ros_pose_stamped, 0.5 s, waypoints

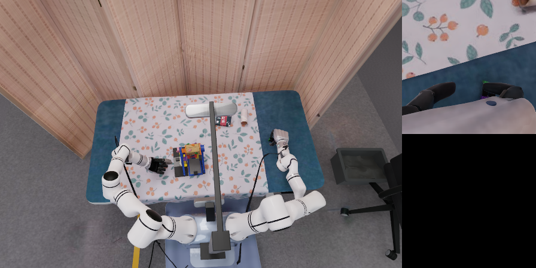R 484 -407 72, 15 38 -91, 95 -31 3, 38, tips -9 94 124, -21 125 149, -26 82 95, -39 82 75, -56 86 66. L 381 196 95, 30 -95 2, 12 2 -99, 26, tips 15 94 115, 38 124 140, 39 81 90, 54 82 79, 65 87 60. Camera -110 31 1359, 46 -1 -89, -7 -100 -2
right_pose: {position: {x: 0.4841, y: -0.4072, z: 0.0722}, orientation: {x: -0.791, y: -0.575, z: -0.176, w: 0.112}}
right_gripper: {position: 0.0378}
right_thumb: {thumb_x: -0.0088, thumb_y: 0.0945, thumb_z: 0.1241}
right_index: {index_x: -0.0215, index_y: 0.1252, index_z: 0.1494}
right_middle: {middle_x: -0.0265, middle_y: 0.0818, middle_z: 0.0948}
right_ring: {ring_x: -0.0394, ring_y: 0.0822, ring_z: 0.0754}
right_little: {little_x: -0.0565, little_y: 0.0864, little_z: 0.0664}
left_pose: {position: {x: 0.3814, y: 0.1959, z: 0.0946}, orientation: {x: -0.066, y: 0.697, z: -0.698, w: 0.148}}
left_gripper: {position: 0.0263}
left_thumb: {thumb_x: 0.0155, thumb_y: 0.0938, thumb_z: 0.1148}
left_index: {index_x: 0.0378, index_y: 0.1242, index_z: 0.1397}
left_middle: {middle_x: 0.0389, middle_y: 0.0813, middle_z: 0.0899}
left_ring: {ring_x: 0.0542, ring_y: 0.0821, ring_z: 0.0787}
left_little: {little_x: 0.0650, little_y: 0.0871, little_z: 0.0602}

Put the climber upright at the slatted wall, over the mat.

right_pose: {position: {x: 0.4950, y: -0.4424, z: 0.0564}, orientation: {x: -0.834, y: -0.509, z: -0.188, w: 0.105}}
right_gripper: {position: 0.0459}
left_pose: {position: {x: 0.3816, y: 0.1961, z: 0.0944}, orientation: {x: -0.066, y: 0.697, z: -0.698, w: 0.149}}
left_gripper: {position: 0.0321}
left_thumb: {thumb_x: 0.0152, thumb_y: 0.0941, thumb_z: 0.1142}
left_index: {index_x: 0.0378, index_y: 0.1234, index_z: 0.1395}
left_ring: {ring_x: 0.0542, ring_y: 0.0821, ring_z: 0.0786}
